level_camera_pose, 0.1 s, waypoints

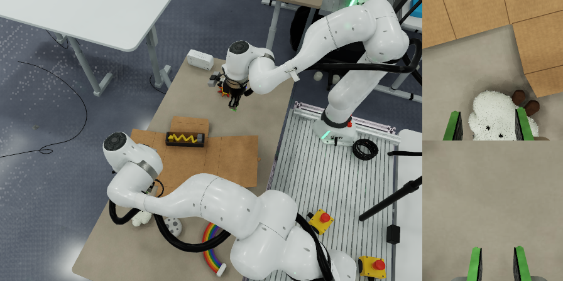R 109 1072 817, 0 100 2, 37 -1 93, 29. L -270 1068 416, 0 100 -1, 95 0 -33, 47. Camera 1169, 0 86 51, 100 0 0
R527768454500600502537499593029 L432767354500600499595500467047

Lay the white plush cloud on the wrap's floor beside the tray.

R525769463500600501542499591041 L432767345500600500594500467089
